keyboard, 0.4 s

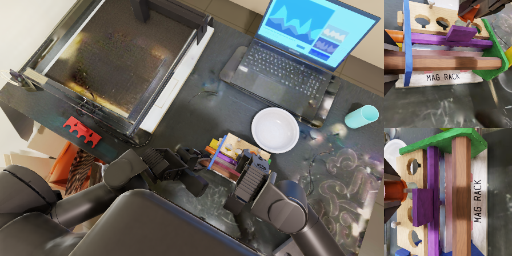R 193 759 123, 24 86 45, -88 -1 48, 26. L 37 806 115, 63 76 16, -42 51 -75, 31. Camera 899, 0 96 28, 100 0 0

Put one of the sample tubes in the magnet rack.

R> f9 x26 L> x31
